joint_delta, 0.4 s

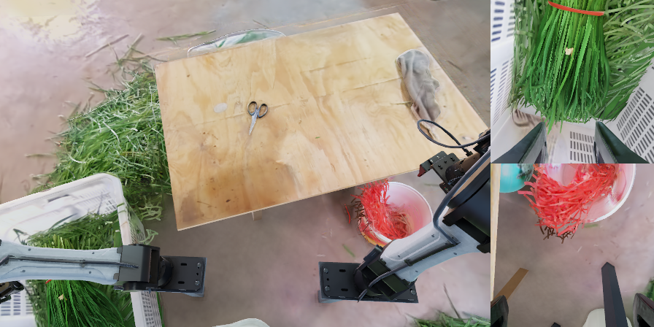R joints -45 99 58 -46 -8 13, 230 -435 514, 14 5 -99, -83 -54 -14, 84. L joints 97 142 94 -43 0 55, -50 669 388, 0 -1 -100, 67 -75 1, 33. Camera -87 3 1220, 47 6 -88, 4 -100 -4

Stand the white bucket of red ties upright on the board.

R415589490601484448496 L500500500501500500501
